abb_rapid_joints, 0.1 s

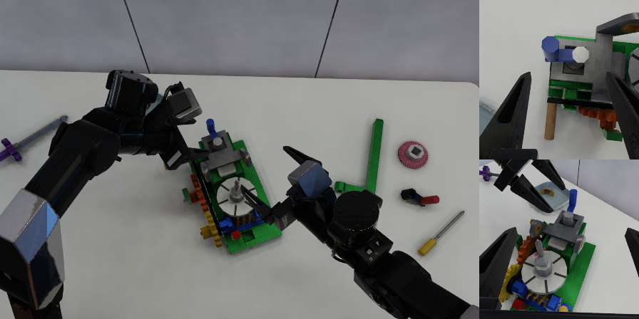R joints 43 88 -55 -23 2 0, 319 -36 234, 69 68 -24, 70 -71 0, 96. L joints -24 117 -112 45 -23 30, 410 92 164, 34 -63 -70, -88 -48 0, 67. Camera 71 4 894, 38 1 -93, 3 -100 0
T_ROB_R: MoveAbsJ [42.8,88.0,-54.5,-22.6,2.1,-0.4], vmax, fine, tool0;
T_ROB_R: g_MoveTo 95.8;
T_ROB_L: MoveAbsJ [-24.2,117.1,-112.3,44.7,-23.4,30.3], vmax, fine, tool0;
T_ROB_L: g_MoveTo 67.1;

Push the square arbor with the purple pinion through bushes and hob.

T_ROB_R: g_MoveTo 96.8;
T_ROB_L: MoveAbsJ [-23.9,116.7,-111.6,44.0,-23.9,30.6], vmax, fine, tool0;
T_ROB_L: g_MoveTo 67.4;
